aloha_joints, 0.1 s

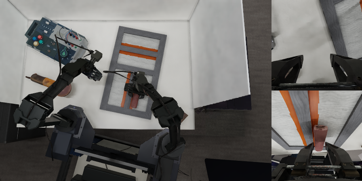R joints 40 26 21 14 58 31, 223 -43 56, -35 0 -94, 1 -100 -1, 38. L joints -14 -3 38 0 56 5, 280 228 154, -2 1 -100, -35 -94 0, 56. Camera 85 -73 1202, 15 3 -99, 22 -98 0
[-0.238, -0.052, 0.659, 0.008, 0.971, 0.092, 0.83, 0.694, 0.462, 0.374, 0.245, 1.019, 0.536, 0.57]

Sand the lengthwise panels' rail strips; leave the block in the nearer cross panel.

[-0.238, -0.052, 0.659, 0.008, 0.971, 0.092, 0.84, 0.698, 0.477, 0.381, 0.250, 1.001, 0.530, 0.00]
